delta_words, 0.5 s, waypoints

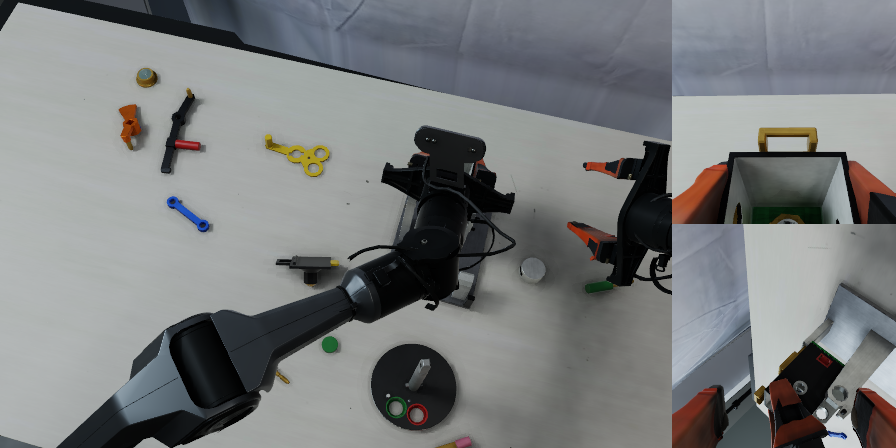R 307 693 359, -43 64 64, -14 65 -75, 70. L 157 743 442, 25 49 84, 96 -1 -28, 58. Camera 895, 0 91 42, 100 0 0

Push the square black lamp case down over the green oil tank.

R right 0 tipaway 0 close 1 L down 24 tipnear 1 tipleft 1 close 41
